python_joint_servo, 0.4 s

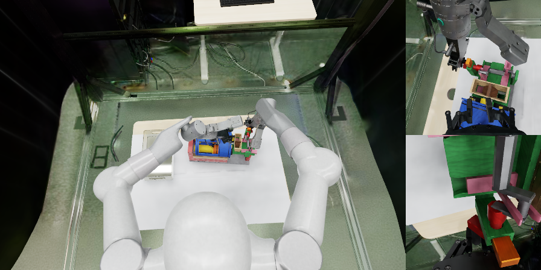R joints 80 28 -107 -41 -41 -51 28, 601 -252 116, 22 10 -97, 14 98 13, 13. L joints -68 16 77 -77 -39 39 -28, 509 -130 235, 27 -65 -71, -96 -20 -18, 21. Camera 30 4 1229, 43 -1 -90, -6 -100 -2
right.servo_j([1.396, 0.481, -1.860, -0.719, -0.710, -0.887, 0.487])
right.gripper.move(0.013)
left.servo_j([-1.192, 0.277, 1.352, -1.343, -0.682, 0.681, -0.485])
left.gripper.move(0.021)

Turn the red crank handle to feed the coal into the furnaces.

right.servo_j([1.384, 0.434, -1.856, -0.696, -0.687, -0.869, 0.515])
right.gripper.move(0.011)
